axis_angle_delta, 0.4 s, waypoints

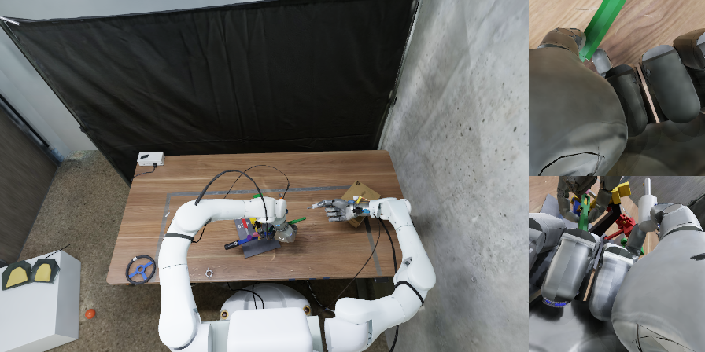R 520 -232 261, -12 95 29, -14 -31 94, 12, tips -38 -153 229, -37 -174 230, -13 -144 130, 6 -146 130, 25 -150 123. L 491 -96 139, 68 -35 -64, -73 -25 -64, 13, tips -33 151 232, -34 172 232, -12 143 138, 9 144 134, 28 149 125. Camera -86 2 1391, 56 -1 -83, -4 -100 -2

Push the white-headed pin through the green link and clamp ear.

right position: 0.3 2.5 -1.4; rotation: 0.74 -0.16 0.66 0.4; gripper: 0.0; thumb: 0.0 0.0 0.0; index: 0.0 0.0 0.0
left position: 0.2 0.1 0.1; rotation: 0.42 -0.88 0.22 0.2; gripper: 0.0; thumb: 0.0 -0.1 0.0; index: 0.0 0.0 0.0; ring: 0.0 0.0 0.0; little: 0.0 0.0 0.0
